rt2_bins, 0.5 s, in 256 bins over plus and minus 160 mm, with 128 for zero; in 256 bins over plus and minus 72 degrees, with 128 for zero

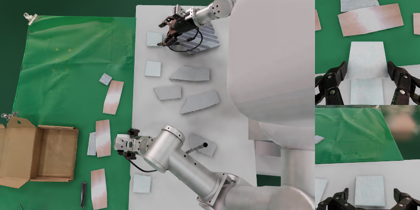R 319 -426 41, 70 1 -72, 1 -100 0, 96. L 415 122 55, 41 -1 -91, -2 -100 0, 78. Camera 279 105 990, 2 -18 -98, -100 -9 0

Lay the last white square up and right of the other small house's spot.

0 103 155 135 121 122 127 37 119 96 140 134 113 127 117
